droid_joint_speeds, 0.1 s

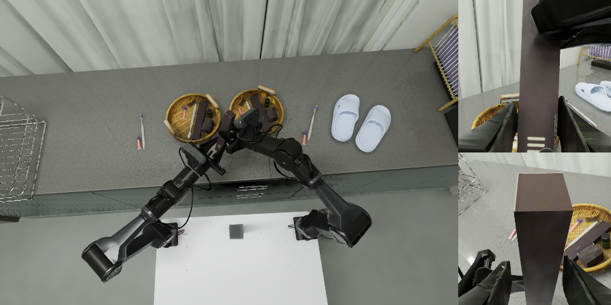R joints 39 75 -85 20 40 4, 280 7 318, 54 75 -39, 66 -66 -36, 37. L joints -46 60 -41 -2 -14 -4, 262 31 258, 72 -70 -1, -70 -72 0, 27. Camera -43 -8 1017, 33 2 -94, -5 -100 -3

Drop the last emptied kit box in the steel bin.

[0.01, -0.01, 0.01, -0.01, -0.01, 0.02, 0.64, 0.00, 0.00, 0.00, 0.00, 0.00, 0.00, 0.75]
